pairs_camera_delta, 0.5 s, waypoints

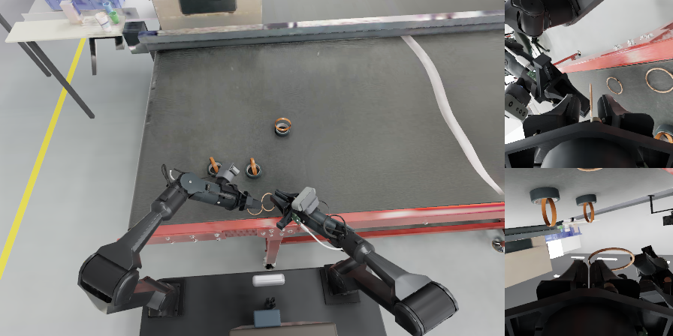R 75 88 852, -76 -44 49, -65 58 -49, 1. L 2 109 814, 79 28 54, -57 5 82, 20. Camera 936, -2 -48 -87

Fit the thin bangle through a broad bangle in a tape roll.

R: position x=+0 y=+0 z=+0 grip=-1 | L: position x=+26 y=+8 z=+20 rotation rx=-0.5 ry=+0.2 rz=-0.7 grip=-1
